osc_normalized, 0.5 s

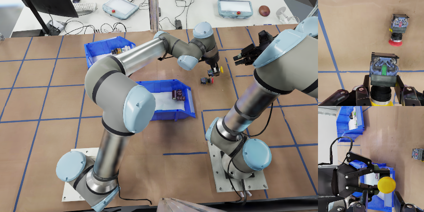R 470 -406 250, 0 86 -50, 0 -50 -86, 40. L 464 -319 179, 0 -43 -90, 100 0 0, 37. Camera -127 18 952, 46 -1 -89, -6 -100 -2

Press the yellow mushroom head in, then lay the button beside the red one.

[0.000, 0.001, 0.004, 0.000, 0.000, 0.000, -1.00, -0.149, 0.007, -0.664, 0.489, -0.003, -0.007, 1.00]
